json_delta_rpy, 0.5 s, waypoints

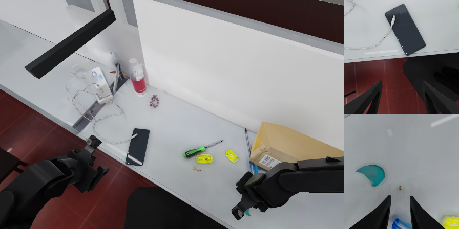R 243 -241 33, 0 -1 -100, 77 63 0, 28. L 321 255 145, 35 -24 -90, -57 -82 -1, 61. Base. Camera 217 26 655, 49 -1 -87, -1 -100 1

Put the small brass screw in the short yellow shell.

{"right": {"position": {"x": -4.1, "y": 2.9, "z": -1.5}, "rotation": {"roll": 0.3, "pitch": 0.4, "yaw": 0.3}, "grip": 0.29}, "left": {"position": {"x": 0.0, "y": 0.0, "z": -0.2}, "grip": 0.60}}
